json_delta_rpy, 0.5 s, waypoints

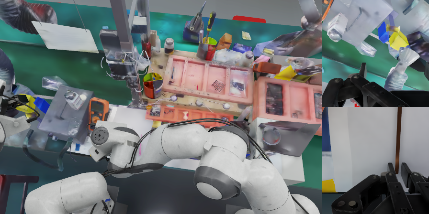R 246 293 14, 10 0 -99, 2 -100 0, 17. L 244 600 424, 38 26 -89, -57 82 0, 87. Camera -12 38 1136, 42 6 -90, 15 -99 0

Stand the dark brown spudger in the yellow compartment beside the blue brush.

{"right": {"position": {"x": 0.2, "y": 0.4, "z": -0.1}, "rotation": {"roll": 0.0, "pitch": 0.0, "yaw": 0.5}, "grip": 0.00}, "left": {"position": {"x": 0.0, "y": -0.1, "z": 0.0}}}
